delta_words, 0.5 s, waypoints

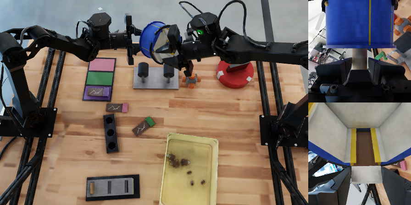R 16 646 422, -88 45 13, 40 87 -30, 37. L -27 696 531, 97 16 20, -2 81 -59, 30. Camera 863, -1 93 37, 100 1 0

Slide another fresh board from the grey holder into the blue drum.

R left 4 down 3 away 4 tipaway 0 close 37 L up 1 tipaway 0 close 30
